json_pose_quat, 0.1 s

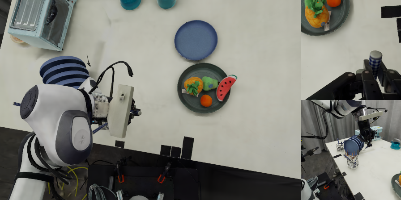R 461 -58 301, -2 -42 -91, -97 22 -8, 15. Camera 421 -205 926, 13 15 -98, -2 -99 -15
{"arm": {"position": [0.461, -0.058, 0.301], "rotation": [0.138, 0.604, -0.768, 0.162], "gripper": 0.015}}

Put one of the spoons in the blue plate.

{"arm": {"position": [0.497, -0.082, 0.294], "rotation": [0.112, 0.538, -0.825, 0.133], "gripper": 0.000}}
